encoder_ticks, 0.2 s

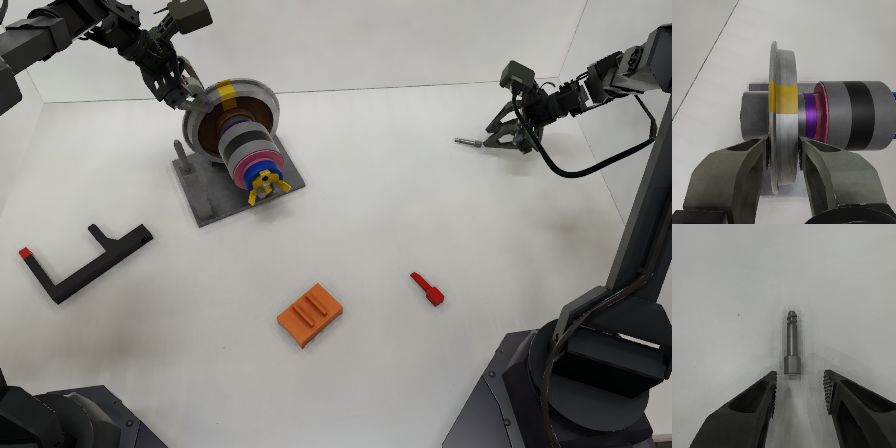R joints -28 49 -9 49 59 -121, 502 -396 31, 31 58 -75, 89 -46 1, 30. L joints -7 31 -12 -31 61 77, 516 125 182, 14 -47 -87, -95 -30 1, 23. Camera -119 -3 715, 56 -8 -83, -15 -99 -1
1729,2608,1949,2607,2721,676,30,1967,2396,1915,1696,2746,2923,23

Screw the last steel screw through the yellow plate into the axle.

1740,2617,1955,2615,2710,673,30,1967,2396,1915,1696,2746,2923,1
